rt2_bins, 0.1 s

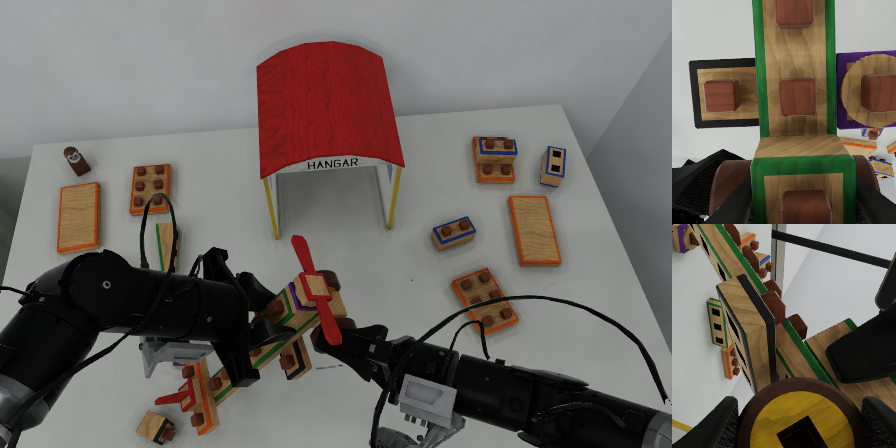R 207 13 212, 46 84 -28, -6 34 94, 51. L 239 76 224, 11 -64 -76, 98 21 -3, 31. Camera 31 36 772, 50 -6 -86, -11 -99 0

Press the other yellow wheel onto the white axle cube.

0 130 128 128 128 128 128 225 128 128 128 128 128 128 255
